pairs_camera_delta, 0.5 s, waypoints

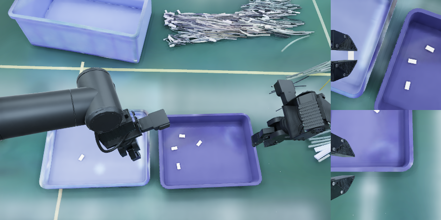R 315 106 817, -17 41 89, 98 4 17, 36. L -97 135 802, 8 41 91, 38 83 -41, 19. Camera 872, 4 -42 -91

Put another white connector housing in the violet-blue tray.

R: position x=+0 y=+0 z=+0 rotation rx=+0.0 ry=-0.1 rz=+0.0 grip=-1 | L: position x=+144 y=-6 z=+12 rotation rx=+0.0 ry=+12.9 rz=-6.3 grip=-19
